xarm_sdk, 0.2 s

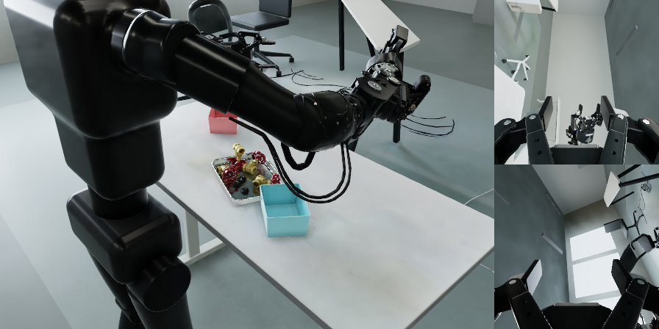R 594 -249 410, 84 53 11, -11 37 -92, 87. L 545 75 330, 66 -75 5, 0 7 100, 64. Camera -324 -784 705, 57 63 -52, 75 -67 0
right.set_servo_cartesian([594.1, -249.4, 410.3, -83.0, 21.7, -55.2])
right.set_gripper_position(850)
left.set_servo_cartesian([545.0, 74.8, 329.6, 87.0, 2.5, 41.1])
left.set_gripper_position(622)

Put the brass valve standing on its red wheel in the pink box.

left.set_servo_cartesian([528.4, 75.9, 309.6, 93.9, -3.6, 39.6])
